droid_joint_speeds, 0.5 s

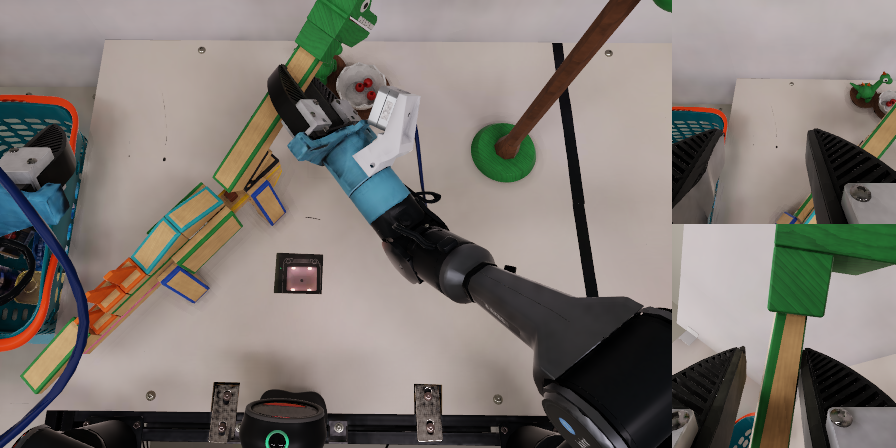R joints 35 108 -51 -1 -59 50, 432 35 208, 79 60 11, 46 -48 -75, 31. L joints -20 55 -68 19 56 -21, 295 258 322, 82 0 -57, 1 -100 0, 53. Camera 117 -22 690, 28 1 -96, 1 -100 0

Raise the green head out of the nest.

[0.17, -0.09, -0.01, 0.06, 0.05, -0.60, 0.67, 0.00, 0.00, 0.00, 0.00, 0.00, 0.00, 0.43]
